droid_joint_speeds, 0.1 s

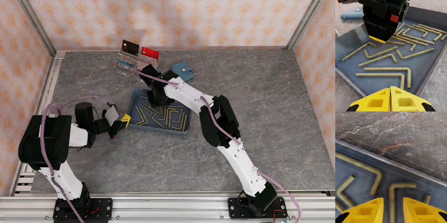R joints 41 144 127 -56 8 27, 431 40 23, 29 7 -96, 22 -98 -1, 20. L joints 3 102 27 38 53 34, 336 169 55, 48 -80 -36, -87 -49 -6, 0. Camera -149 9 952, 50 0 -87, -1 -100 0

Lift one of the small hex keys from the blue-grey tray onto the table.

[0.00, 0.06, 0.01, -0.01, 0.00, 0.01, 0.77, -0.01, -0.01, 0.02, -0.05, -0.01, -0.01, 1.00]
